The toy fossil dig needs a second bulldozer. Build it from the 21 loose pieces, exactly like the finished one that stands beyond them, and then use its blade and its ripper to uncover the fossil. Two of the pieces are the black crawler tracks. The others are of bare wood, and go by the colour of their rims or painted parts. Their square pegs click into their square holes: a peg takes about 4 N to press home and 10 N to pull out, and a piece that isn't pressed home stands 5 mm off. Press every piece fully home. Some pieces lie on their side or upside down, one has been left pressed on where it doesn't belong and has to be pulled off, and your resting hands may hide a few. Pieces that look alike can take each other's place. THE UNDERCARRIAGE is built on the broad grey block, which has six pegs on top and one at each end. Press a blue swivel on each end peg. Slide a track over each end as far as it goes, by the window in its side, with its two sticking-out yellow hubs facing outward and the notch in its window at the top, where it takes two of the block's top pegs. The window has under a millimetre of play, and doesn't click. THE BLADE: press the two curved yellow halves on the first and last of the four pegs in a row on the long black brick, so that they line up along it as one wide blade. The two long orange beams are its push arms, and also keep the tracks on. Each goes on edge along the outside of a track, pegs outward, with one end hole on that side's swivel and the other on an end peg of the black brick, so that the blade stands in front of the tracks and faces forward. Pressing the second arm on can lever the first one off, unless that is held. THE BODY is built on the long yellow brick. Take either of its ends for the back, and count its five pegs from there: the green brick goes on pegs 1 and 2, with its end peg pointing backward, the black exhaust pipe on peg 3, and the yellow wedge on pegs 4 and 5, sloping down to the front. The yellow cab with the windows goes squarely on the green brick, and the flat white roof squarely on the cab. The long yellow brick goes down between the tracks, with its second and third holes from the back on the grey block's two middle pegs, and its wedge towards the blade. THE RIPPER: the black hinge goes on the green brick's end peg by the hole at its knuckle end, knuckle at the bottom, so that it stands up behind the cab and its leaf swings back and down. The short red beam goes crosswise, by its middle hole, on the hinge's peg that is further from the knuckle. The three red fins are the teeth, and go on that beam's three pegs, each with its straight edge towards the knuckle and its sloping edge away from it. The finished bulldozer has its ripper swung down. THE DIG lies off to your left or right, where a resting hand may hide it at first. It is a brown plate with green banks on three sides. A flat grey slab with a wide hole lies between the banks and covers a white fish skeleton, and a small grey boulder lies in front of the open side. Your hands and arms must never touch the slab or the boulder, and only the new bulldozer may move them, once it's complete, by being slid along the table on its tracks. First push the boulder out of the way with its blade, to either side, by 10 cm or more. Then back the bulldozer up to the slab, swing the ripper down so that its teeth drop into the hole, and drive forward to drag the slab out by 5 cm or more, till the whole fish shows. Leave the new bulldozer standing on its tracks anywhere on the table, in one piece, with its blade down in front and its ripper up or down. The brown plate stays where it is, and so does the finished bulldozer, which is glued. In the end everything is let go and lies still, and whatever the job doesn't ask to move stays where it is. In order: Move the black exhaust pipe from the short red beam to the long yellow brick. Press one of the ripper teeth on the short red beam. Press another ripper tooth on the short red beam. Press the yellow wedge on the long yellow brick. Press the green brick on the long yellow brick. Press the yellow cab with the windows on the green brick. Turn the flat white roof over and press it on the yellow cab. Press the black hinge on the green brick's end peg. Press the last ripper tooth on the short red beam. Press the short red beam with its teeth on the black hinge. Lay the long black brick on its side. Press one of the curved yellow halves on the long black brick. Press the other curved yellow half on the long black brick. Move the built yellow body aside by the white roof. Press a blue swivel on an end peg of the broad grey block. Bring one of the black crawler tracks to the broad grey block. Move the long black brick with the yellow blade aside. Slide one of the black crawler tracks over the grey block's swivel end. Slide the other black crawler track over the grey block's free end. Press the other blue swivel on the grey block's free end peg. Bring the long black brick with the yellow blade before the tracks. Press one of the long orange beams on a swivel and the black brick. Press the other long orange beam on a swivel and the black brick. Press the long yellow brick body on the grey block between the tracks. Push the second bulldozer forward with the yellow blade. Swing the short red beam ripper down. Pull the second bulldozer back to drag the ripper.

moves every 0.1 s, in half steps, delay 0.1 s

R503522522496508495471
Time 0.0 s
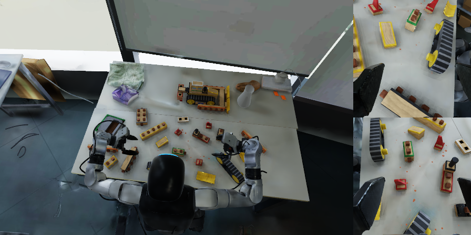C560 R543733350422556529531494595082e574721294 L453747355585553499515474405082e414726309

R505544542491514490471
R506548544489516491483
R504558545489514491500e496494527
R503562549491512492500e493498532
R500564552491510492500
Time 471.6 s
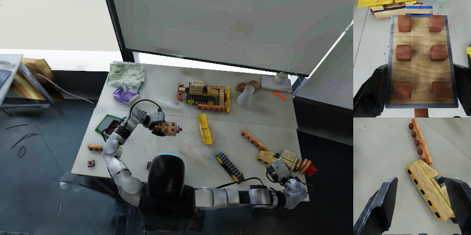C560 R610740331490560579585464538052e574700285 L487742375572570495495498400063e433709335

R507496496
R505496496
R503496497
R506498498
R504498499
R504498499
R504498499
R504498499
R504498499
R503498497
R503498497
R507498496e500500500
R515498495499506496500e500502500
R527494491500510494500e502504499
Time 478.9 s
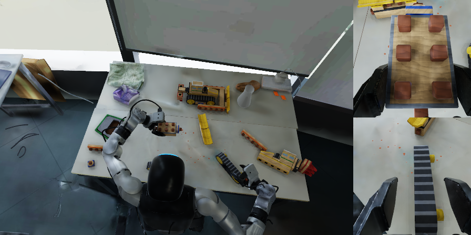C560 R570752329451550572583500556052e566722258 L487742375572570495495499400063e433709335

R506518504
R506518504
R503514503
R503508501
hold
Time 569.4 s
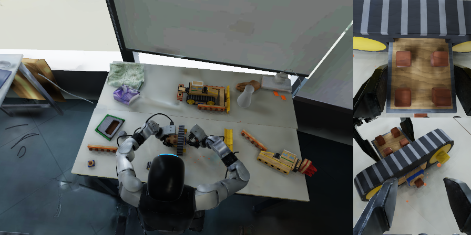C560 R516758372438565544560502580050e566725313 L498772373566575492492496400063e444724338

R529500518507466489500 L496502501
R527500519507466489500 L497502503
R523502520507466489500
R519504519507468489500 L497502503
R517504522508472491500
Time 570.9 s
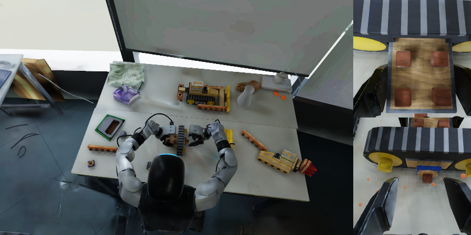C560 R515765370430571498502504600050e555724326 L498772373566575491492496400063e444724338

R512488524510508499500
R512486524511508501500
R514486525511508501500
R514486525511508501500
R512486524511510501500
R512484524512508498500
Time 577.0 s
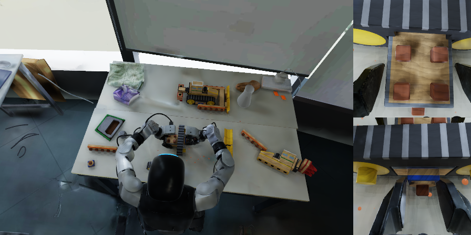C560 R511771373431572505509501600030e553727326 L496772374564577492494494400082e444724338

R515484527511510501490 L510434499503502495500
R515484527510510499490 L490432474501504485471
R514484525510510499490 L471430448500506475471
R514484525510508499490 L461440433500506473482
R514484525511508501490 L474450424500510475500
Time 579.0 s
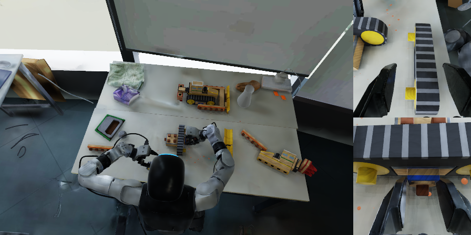C560 R511771373431572505509501600030e553727326 L477755338584553487487497401053e412711309

R512484525511508501490 L505508484500502494500
R514484525511508501490 L505506482499502492500
R512484525511508501490 L504504486500502494500
R512484525511508501490 L504500492
R512484525511508501490 L503500495
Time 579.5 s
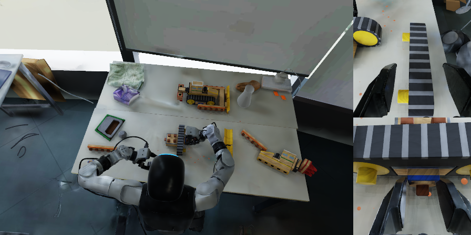C560 R511771373431572505509501600030e553727326 L477756336585550487486497401053e412712308

R512484525511508501490 L503498495
R512484525511508501490 L503498495
R512484525510508499490 L503498495
R511484522508508499490 L503498495
R509486520508508499490 L503498495
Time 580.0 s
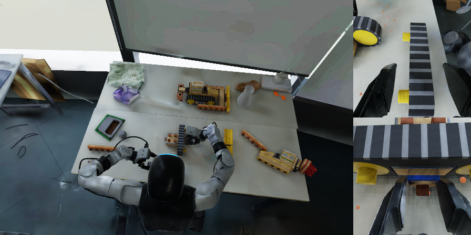C560 R512771373431572506509501600030e553727326 L477756336585550487486497401053e412712308

R509484520509506501490 L503498495
R508484518509506501490 L503498495
R508484518509506501490 L503498495
R508484518509506501490
R508486518507506502490
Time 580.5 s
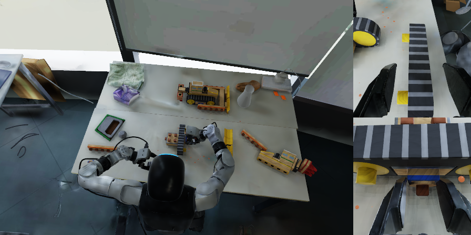C560 R512771374431572507510500599030e553727326 L478756336586550486486497401053e412712308

R508486518507506502490
R508486518507506502490
R506484517509504501490
R506484517509504501490
R506484517509504501490
R506486517509504501490
R506484517509504501490
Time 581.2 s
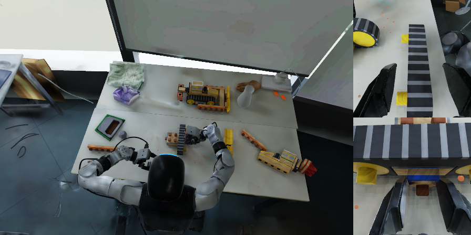C560 R512771374431572507511500599030e553727326 L478756335586549486486497401053e412712308

R505486515507504502490
R504488513507504502490
R504488513507504502490
R504488511506504500490
R504488511
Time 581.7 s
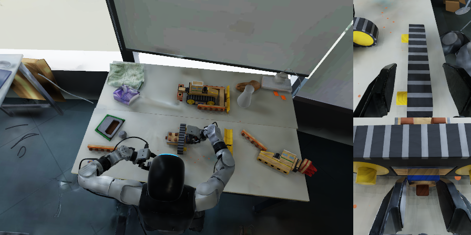C560 R513771374431572509511499599030e553727326 L478756335586549486486497401053e412712308

R503490510
R504490511
R504490511
R504490511
R504490511
R504490511
R503490510
R503490510
R503490510
R501492508
R501492508
R501492508
R501492508
R501492508
R501492508
R501492508 L515512495503500501500
R502492508 L532524490505498503500
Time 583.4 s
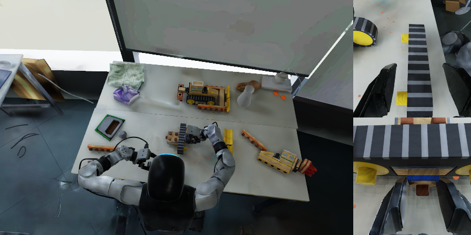C560 R513771375432573510512498599031e554727326 L478756335586549486486497401053e412712308

R502492508 L540528487
R502492508 L537526490
R502492506 L528520495
R502492506 L522516497
R502492506 L513512496
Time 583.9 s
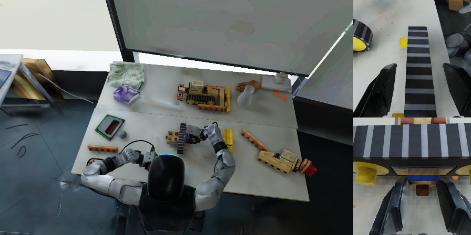C560 R513771375432572510512498599031e554727326 L485761334586550488487499401053e413717311

R500494506 L511508496
R500494506 L508504498
R499494504 L506502498
R499494504 L504500499500502500460
R499494504 L504500499500502500460
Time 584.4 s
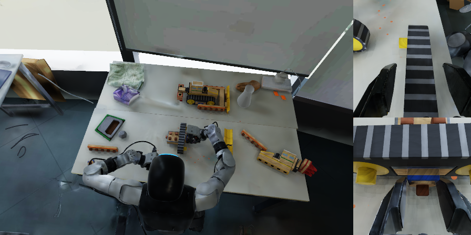C560 R513770375432572510513498599031e554727326 L486762334585551489487499401046e414719311

R501494504 L504500499500502500462
R501496504 L503500497500502500471
R499494504 L503500497500502500471
R499496504 L502500499500502500471
R501496504
R499496504
R499494504
R499496504
R501496504 L502484499
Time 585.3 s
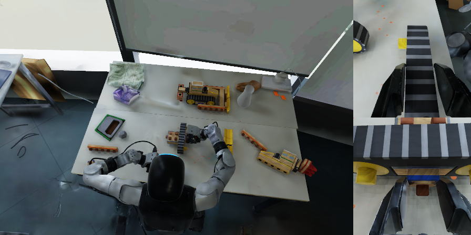C560 R513770375432572511513497599031e554727326 L487762334585551488486499401031e414718312

R501496504 L500470500
R499496504 L501442502499484498490
R499496504 L502420508499468496490
R499496504 L500416515499458496490
R499494504 L502420520498458494490
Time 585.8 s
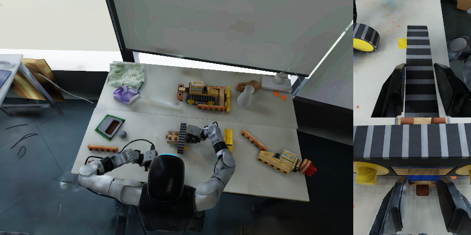C560 R513770375432572511513497599031e554726326 L485754335585553498498500400031e412711309

R499494503 L497432530498456494490
R499496503 L493440538498456494490
R499496503 L489452544498456494490
R501496504 L486460549499456496490
R501496504 L482470556499454496490
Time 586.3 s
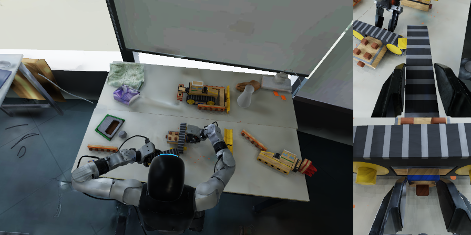C560 R513770375432572511513497599031e554726326 L483741343582552526530500405031e412699303

R501496504 L479478559499454498490
R501496504 L478488562499454498490
R499496504 L477494564499454498490
R499496503 L477502566499452498490
R499496503 L473508572502452499490
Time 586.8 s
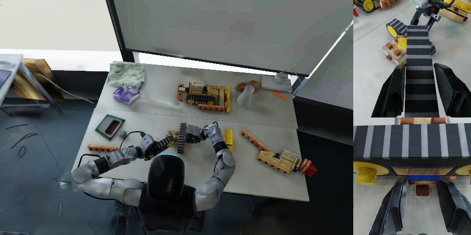C560 R513770375432572511513497599031e554726326 L480738354570551550559498419031e412700304

R499496503 L474514569502452499490
L474520569503452501490
L477530564501452502490
L476536562501450502490
L479542557501450502490e524574541
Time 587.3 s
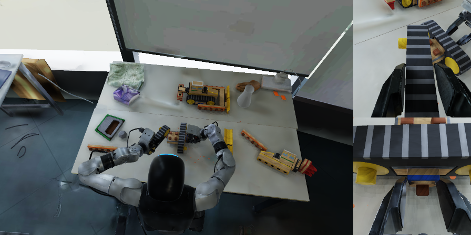C560 R513770376432572511513497599031e554726326 L476744367550552570582498443031e414710313

L481544552503450501490e529580537
L486540547507454502490
L488532542509458503490
L491530530507466502490
L492526521507472502490
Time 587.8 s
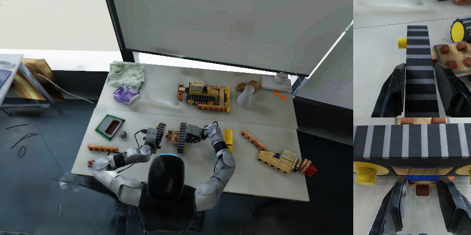C560 R513770376432572511513497599031e554726326 L476755375525553581596497472031e421726320

L492518515507478502490
L497514511506482500490
L497508511504486501490
L499506509504488501490
L499506509504488501490
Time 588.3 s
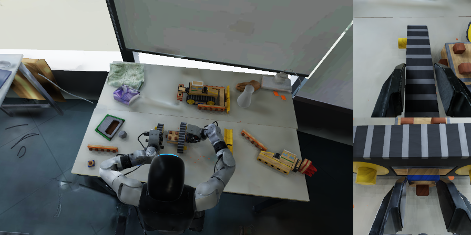C560 R513770376432572511513497599031e554726326 L475761377513553583599499485031e426733322

L501506508506488500490
L500508506504490501490
L499506503503494501490
L496506501
L496504499
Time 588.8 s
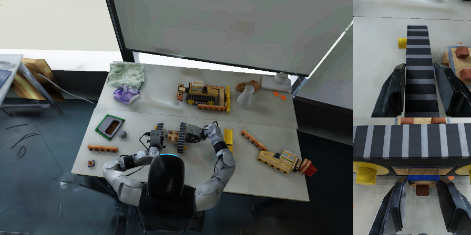C560 R513770376432572511513497599031e554726326 L476762378509551586600498491031e429735323

L496504499
L496504499
L496504499
L496504499
L496504499
L496504499
L497504499
L497504499
L497504499
L497504499
R500506500497500509490 L505500515501504504490
R500510500495500516490 L514496531502508506490
